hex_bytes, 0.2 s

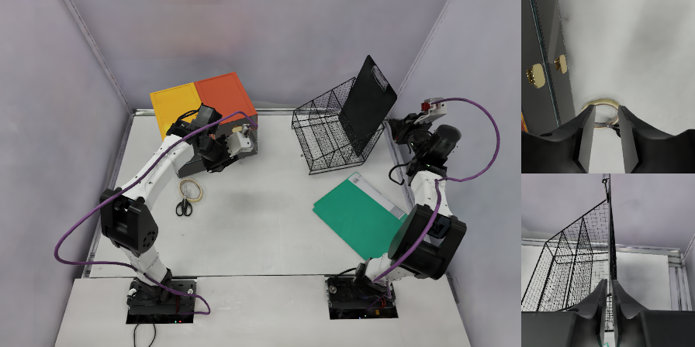R 419 679 616, -21 5 98, 97 11 21, 6. L -129 778 515, 37 89 27, 32 15 -93, 23. Camera 970, 0 85 53, 100 0 0

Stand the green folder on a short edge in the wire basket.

71487D73C7BE6AD796FFF835882810834831866BC0
